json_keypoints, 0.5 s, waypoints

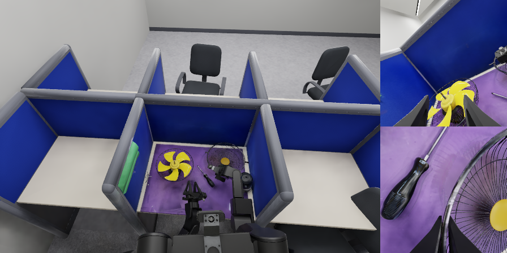R 515 -135 75, 41 18 -89, 85 -44 30, 8. L 381 47 230, 99 0 15, 9 -81 -58, 43. Camera -106 77 1304, 65 -3 -76, -4 -100 0
{"right": {"points": [465.4, -156.8, 182.3, 502.9, -129.1, 70.9, 526.4, -141.4, 79.2]}, "left": {"points": [262.7, 47.0, 212.1, 384.2, 21.6, 211.3, 378.7, 73.0, 248.0]}}

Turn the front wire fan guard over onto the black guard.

{"right": {"points": [446.5, -136.1, 243.5, 490.4, -107.6, 135.0, 507.2, -116.4, 141.3]}, "left": {"points": [262.6, 47.0, 212.0, 384.1, 21.4, 211.0, 378.6, 73.2, 247.9]}}
